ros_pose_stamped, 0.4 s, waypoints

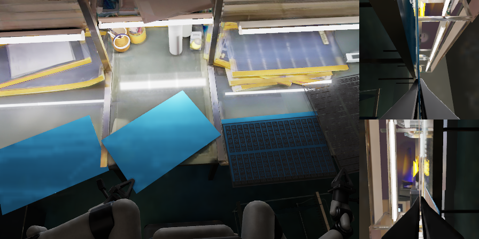R 281 -649 30, 93 -38 1, 1 0 -100, 2. L 290 216 16, 74 -68 1, -1 1 100, 3. Camera -15 34 1224, 43 -2 -90, -5 -100 0
right_pose: {position: {x: 0.2813, y: -0.6488, z: 0.0304}, orientation: {x: -0.394, y: 0.584, z: -0.589, w: 0.396}}
right_gripper: {position: 0.0020}
left_pose: {position: {x: 0.2898, y: 0.2160, z: 0.0165}, orientation: {x: 0.644, y: 0.282, z: 0.286, w: 0.651}}
left_gripper: {position: 0.0029}

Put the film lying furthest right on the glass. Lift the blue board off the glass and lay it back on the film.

right_pose: {position: {x: 0.2748, y: -0.5482, z: 0.0832}, orientation: {x: -0.487, y: 0.495, z: -0.508, w: 0.510}}
right_gripper: {position: 0.0000}
left_pose: {position: {x: 0.2973, y: 0.2091, z: 0.1147}, orientation: {x: 0.612, y: 0.284, z: 0.343, w: 0.653}}
left_gripper: {position: 0.0000}
